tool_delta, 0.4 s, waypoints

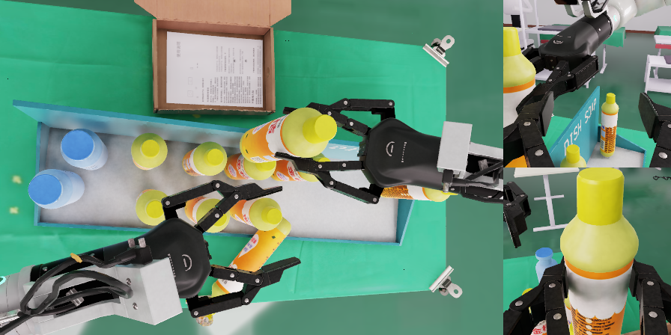R 171 466 55, -96 20 19, 19 1 98, 47. L 158 442 -47, 97 0 25, 25 0 -97, 75. Camera 889, 26 96 3, 96 -26 0

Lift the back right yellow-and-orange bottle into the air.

R515472465499498500485 L500500500500500500501
